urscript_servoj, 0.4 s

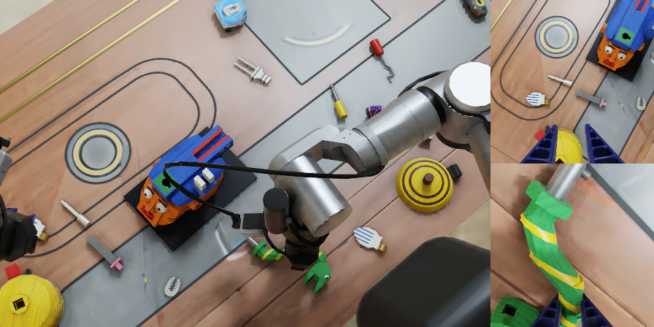R joints -85 -46 71 -111 -89 87 -49, 286 -67 18, -5 5 -100, 69 -72 -8, 18. L joints -106 63 -54 -38 104 100 137, 527 262 307, 28 -44 -86, -84 -54 0, 26. Camera 142 183 1201, 26 -21 -94, -63 -78 0
servoj([-1.4896, -0.8038, 1.2352, -1.9430, -1.5502, 1.5097, -0.8604]) # right
rq_move(211) # right
servoj([-1.8440, 1.0990, -0.9346, -0.6577, 1.8143, 1.7370, 2.3925]) # left
rq_move(191) # left

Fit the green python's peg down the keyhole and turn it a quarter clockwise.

servoj([-1.5439, -0.8835, 1.1524, -1.9545, -1.6454, 1.5547, -0.8686]) # right
rq_move(255) # right
servoj([-1.6743, 1.2865, -0.8730, -1.2137, 1.8882, 1.5220, 1.9343]) # left
rq_move(194) # left
